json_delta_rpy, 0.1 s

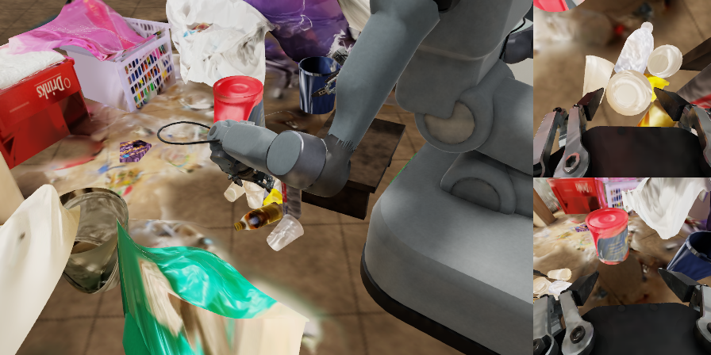R 415 -220 212, 80 10 -60, 13 -99 1, 101. L 410 116 42, 12 -49 -86, -97 -25 1, 85. Camera -255 994 928, 46 -65 -61, -81 -58 0

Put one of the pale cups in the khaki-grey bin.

{"left": {"position": {"x": -0.1, "y": -0.4, "z": 0.0}, "grip": 0.78}}
